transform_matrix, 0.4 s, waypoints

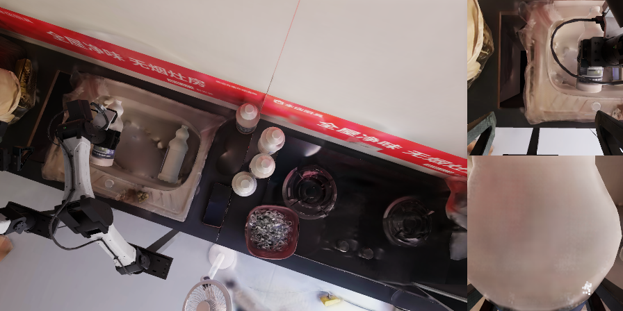R 392 35 71, 7 9 -99, 3 -100 -9, 76. L 280 177 295, 45 2 -89, 2 -100 -1, 98. Camera 375 -464 1123, 10 3 -99, 32 -95 0
right matrix: 0.997 0.027 0.066 0.392 0.020 -0.995 0.093 0.035 0.068 -0.091 -0.993 0.071; gripper: 0.076
left matrix: 0.894 0.021 0.447 0.280 0.016 -1.000 0.015 0.177 0.447 -0.007 -0.894 0.295; gripper: 0.098

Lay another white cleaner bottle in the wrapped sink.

right matrix: 0.999 -0.009 -0.047 0.406 -0.003 -0.991 0.136 0.066 -0.048 -0.135 -0.990 -0.019; gripper: 0.060
left matrix: 0.894 0.021 0.447 0.280 0.016 -1.000 0.016 0.177 0.447 -0.007 -0.894 0.295
